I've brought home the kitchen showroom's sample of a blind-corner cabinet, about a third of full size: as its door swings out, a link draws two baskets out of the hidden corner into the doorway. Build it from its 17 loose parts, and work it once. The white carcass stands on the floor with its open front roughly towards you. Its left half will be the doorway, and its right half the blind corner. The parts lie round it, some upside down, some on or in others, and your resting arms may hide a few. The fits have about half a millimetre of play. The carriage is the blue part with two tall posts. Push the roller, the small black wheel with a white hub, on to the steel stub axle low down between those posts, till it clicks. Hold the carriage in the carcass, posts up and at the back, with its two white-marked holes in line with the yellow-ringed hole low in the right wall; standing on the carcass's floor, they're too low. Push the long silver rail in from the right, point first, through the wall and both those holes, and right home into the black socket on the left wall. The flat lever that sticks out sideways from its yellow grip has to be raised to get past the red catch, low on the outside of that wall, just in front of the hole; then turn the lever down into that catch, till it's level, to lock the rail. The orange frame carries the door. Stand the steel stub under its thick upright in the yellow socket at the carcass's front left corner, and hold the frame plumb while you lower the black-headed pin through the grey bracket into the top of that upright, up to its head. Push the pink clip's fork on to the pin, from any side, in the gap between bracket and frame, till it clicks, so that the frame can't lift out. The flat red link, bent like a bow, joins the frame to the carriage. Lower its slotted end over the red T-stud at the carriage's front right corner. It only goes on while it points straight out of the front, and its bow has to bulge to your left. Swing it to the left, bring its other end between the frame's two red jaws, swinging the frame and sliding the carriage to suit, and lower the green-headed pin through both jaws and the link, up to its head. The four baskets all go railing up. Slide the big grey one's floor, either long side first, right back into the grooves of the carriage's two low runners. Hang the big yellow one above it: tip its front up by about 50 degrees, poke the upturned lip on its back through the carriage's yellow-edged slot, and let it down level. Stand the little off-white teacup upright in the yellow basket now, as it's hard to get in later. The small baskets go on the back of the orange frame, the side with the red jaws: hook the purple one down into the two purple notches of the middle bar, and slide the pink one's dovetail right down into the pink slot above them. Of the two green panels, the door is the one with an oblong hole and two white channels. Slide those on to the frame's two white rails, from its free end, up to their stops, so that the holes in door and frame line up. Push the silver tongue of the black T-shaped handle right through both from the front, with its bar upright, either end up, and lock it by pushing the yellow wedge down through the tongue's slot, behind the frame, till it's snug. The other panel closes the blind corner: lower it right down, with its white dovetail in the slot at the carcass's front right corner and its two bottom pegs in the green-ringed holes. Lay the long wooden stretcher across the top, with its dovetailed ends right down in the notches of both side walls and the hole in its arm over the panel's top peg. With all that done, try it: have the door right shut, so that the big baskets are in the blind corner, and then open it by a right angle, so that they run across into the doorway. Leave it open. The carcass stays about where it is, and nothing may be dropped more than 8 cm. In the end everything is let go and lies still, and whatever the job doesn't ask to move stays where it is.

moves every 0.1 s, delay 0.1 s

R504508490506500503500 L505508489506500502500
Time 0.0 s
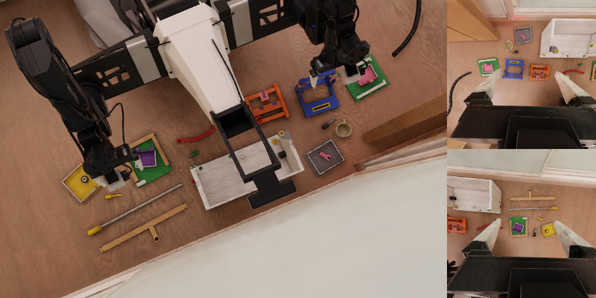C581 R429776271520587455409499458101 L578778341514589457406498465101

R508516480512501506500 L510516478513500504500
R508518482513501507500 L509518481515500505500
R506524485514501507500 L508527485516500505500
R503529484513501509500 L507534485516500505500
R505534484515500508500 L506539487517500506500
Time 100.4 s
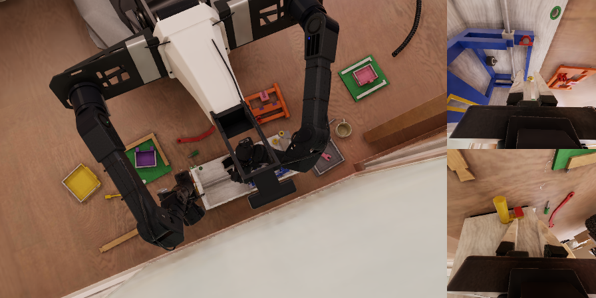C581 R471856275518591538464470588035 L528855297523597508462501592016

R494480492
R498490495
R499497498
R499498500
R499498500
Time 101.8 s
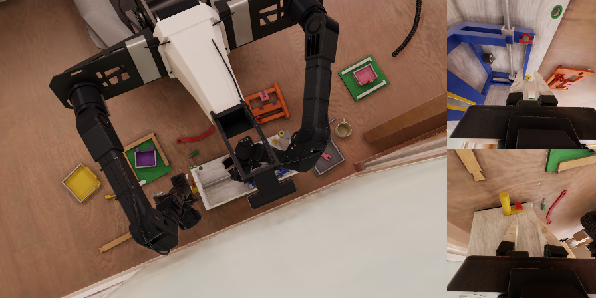C581 R470850272518591538464470589035 L528855300524597510454502589018

L494497540501485500500
L496499525501491501500
L497500527501491500500
L496500532499485499500
L499500541500484500500
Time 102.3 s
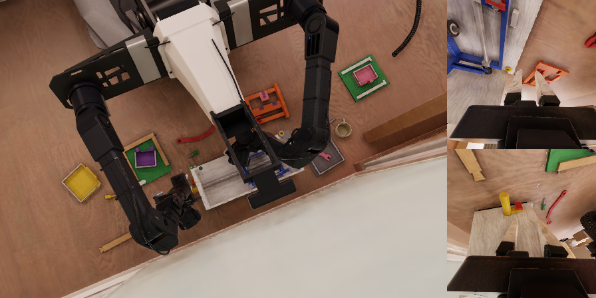C581 R470850272518591538464470589035 L527854314522596515433504575021

L500501544501484501500
L508501540501483501505
L513500537501483501505
L518500536501483500505
L519500536502483500500
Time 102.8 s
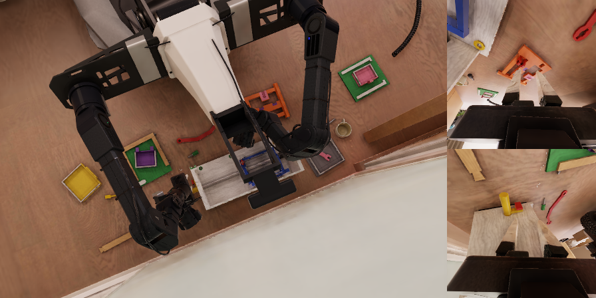C581 R470850272518591538464470589035 L529854334513597520413502549027

L519500535501483500500
L520500535501483500500
L520500536502483500500
L520500536502483500500
L522500530501483500500
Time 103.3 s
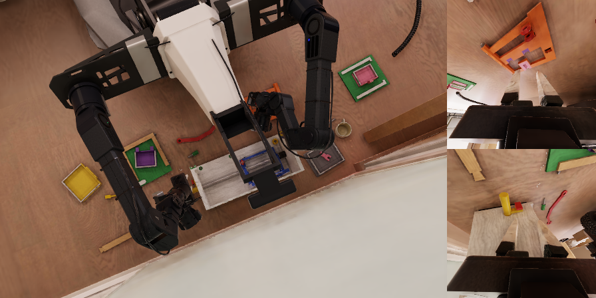C581 R470850272518591538464470589035 L536854346505597523402500522028

L523499527502483500505
L526499519501482500506
L527500512500482500500
L529504506500481499500
L527507503501483499500
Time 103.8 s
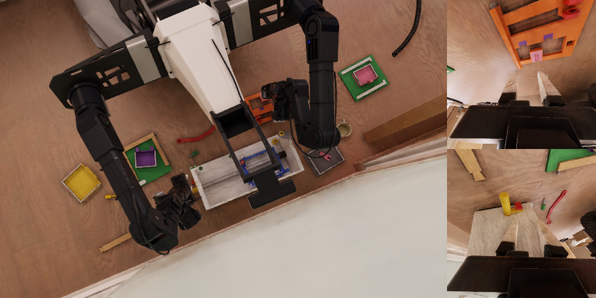C581 R470850272518591538464470589035 L548855355495597523401498488033

L519506500500489499500
L512509496500492499500
L508511495500493499500
L507512494500494499500
L507511494500495499500
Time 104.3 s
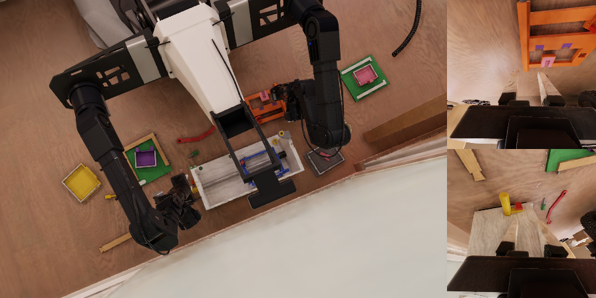C581 R470850272518591538464470589035 L553858355492597524403499475033

L505509495499496499500
L505508495499496499500
L504507497500496499500
L504507497500496499500
L504507497500497500500
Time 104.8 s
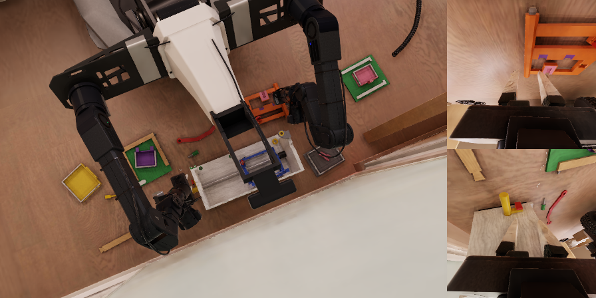C581 R470850272518591538464470589035 L555862353492597523405500469033

L503505499
L503503499
hold
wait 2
L499509502
L498515505501499499500
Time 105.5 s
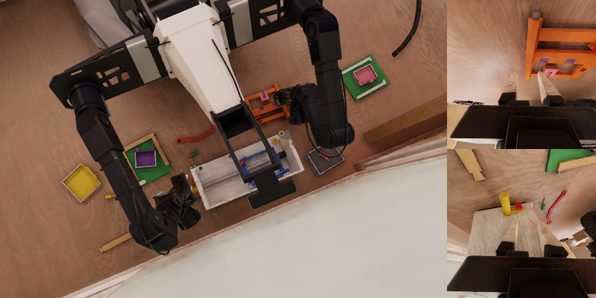C581 R470850272518591538464470589035 L556864352492597523406500467033

L497517507
L497514509
L498511508
L498508506
L499507504
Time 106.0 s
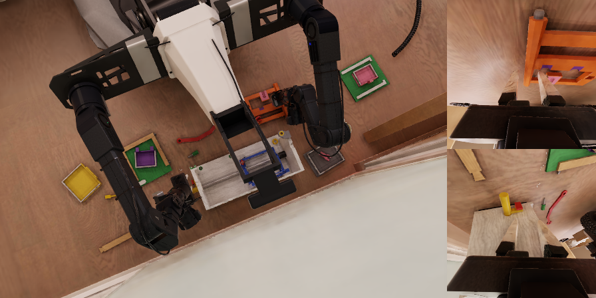C581 R470850272518591538464470589035 L555870354492597524406500466033

L500507503
L500507504
L499507504
L499507504
L499504503
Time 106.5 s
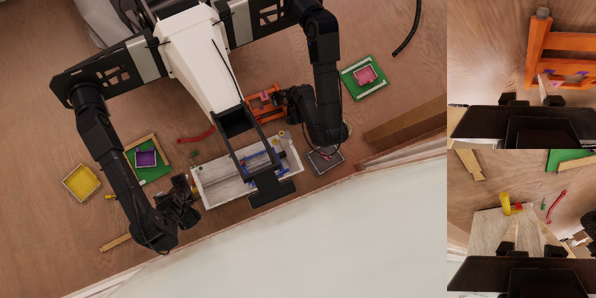C581 R470850272518591538464470589035 L555872355492597523406501465033

L499502503
L499501503501501501474
L500501502501501501474
L500500501501500500485
L501500501501500500490
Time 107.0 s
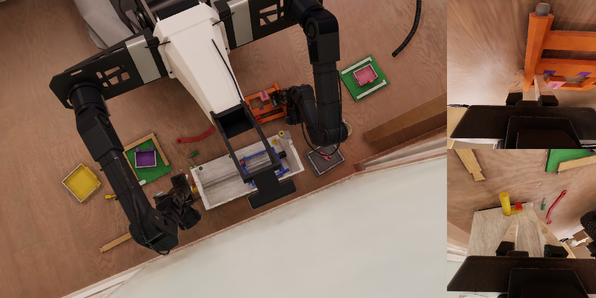C581 R470850272518591538464470589035 L554873355491597524406500466018

L500500501500500500490
L500500501500500500490
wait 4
R489494509497495499500 L500489501
R479487517495491498500 L499478500
R473482523496490498500 L497471500
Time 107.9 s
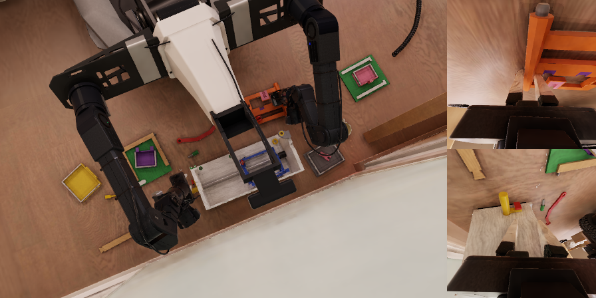C581 R468848274518591536460473588035 L555871356492597525406501466018

R479483518498489498500 L488469498500497505490
R484486513499488499500 L477468499500495509490
R489488509499488499500 L472467502501494511490
R494492505499492499500 L480477501501497508490
R495492505500492500500 L477480500503497508490
